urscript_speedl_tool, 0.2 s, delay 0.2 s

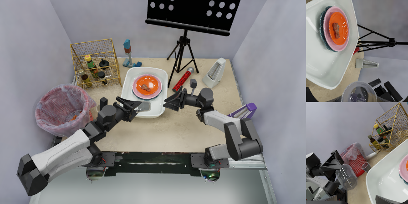R 65 755 415, -97 -2 22, 15 66 74, 73. L -74 748 388, 53 33 78, 22 -94 25, 58. Camera 954, 0 87 49, 100 0 0

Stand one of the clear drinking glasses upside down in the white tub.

speedl(in_tool([0.001, -0.031, -0.003, 0.10, 0.14, 0.32]), a=5) # right
rq_move(1) # right
speedl(in_tool([-0.011, 0.053, 0.028, -0.30, -0.12, -0.24]), a=5) # left
rq_move(194) # left
